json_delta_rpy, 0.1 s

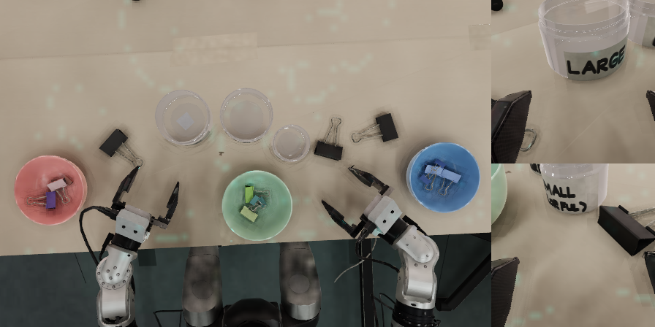R 272 -177 37, 62 71 -34, 72 -69 -10, 76. L 298 164 57, 87 -40 -28, -44 -89 -9, 73. Camera 338 -4 722, -2 1 -100, -3 -100 -1

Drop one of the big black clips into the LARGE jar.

{"right": {"position": {"x": 1.2, "y": -1.8, "z": 7.9}, "rotation": {"roll": -6.3, "pitch": 0.4, "yaw": 2.9}}, "left": {"position": {"x": -0.1, "y": 0.4, "z": 5.8}, "rotation": {"roll": 5.2, "pitch": 1.6, "yaw": -4.2}, "grip": 0.88}}
